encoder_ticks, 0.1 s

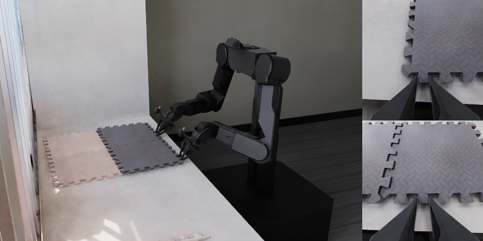R joints 1 30 25 -110 -24 -30 51, 507 -246 20, 70 1 -71, 1 -100 0, 25. L joints 13 -15 -57 105 5 60 -64, 495 83 19, 69 3 -73, 4 -100 0, 25. Torso joints 187. Base. Camera 1083 1620 801, -33 -88 -34, -94 35 0
2057,2389,2329,801,1772,1707,2623,25,2195,1873,1405,3238,2100,2730,1323,25,187,0,0,2048

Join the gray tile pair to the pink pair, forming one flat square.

2058,2400,2328,800,1760,1712,2629,0,2195,1881,1398,3233,2083,2733,1307,0,187,0,0,2048
